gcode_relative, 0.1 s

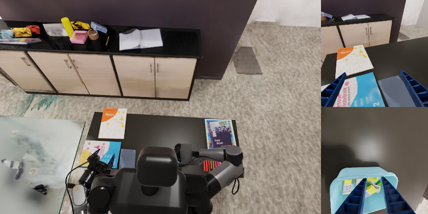R 322 -167 71, 34 10 -94, 91 24 35, 29. L 247 312 206, 93 -27 -26, -28 -96 1, 101. Camera -110 -42 1379, 53 1 -85, 5 -100 1

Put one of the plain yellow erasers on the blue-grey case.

T1 G91 G1 X0.7 Y0.3 Z-2.2 A0.0 B0.0 C0.0 S29.1
